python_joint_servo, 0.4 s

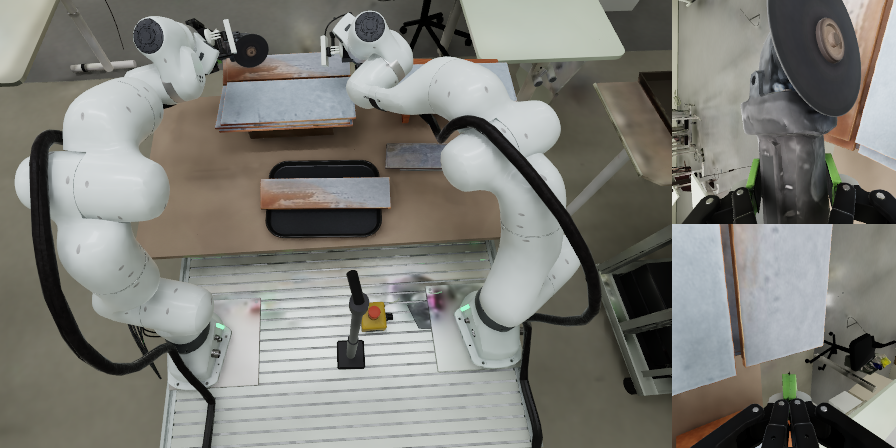R joints 35 26 -12 -92 -19 150 -48, 745 -96 165, 58 0 -81, 81 1 58, 0. L joints -12 4 7 -117 -16 167 90, 727 330 249, 68 -13 -72, -73 -22 -65, 61. Camera -229 18 1069, 42 -1 -91, -6 -100 -2
right.servo_j([0.616, 0.456, -0.208, -1.606, -0.326, 2.615, -0.846])
right.gripper.move(0.000)
left.servo_j([-0.212, 0.063, 0.126, -2.043, -0.281, 2.918, 1.570])
left.gripper.move(0.061)

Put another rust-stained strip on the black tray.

right.servo_j([0.605, 0.496, -0.208, -1.530, -0.306, 2.567, -0.840])
left.servo_j([-0.190, -0.067, 0.177, -2.193, 0.239, 2.880, 0.930])
left.gripper.move(0.021)
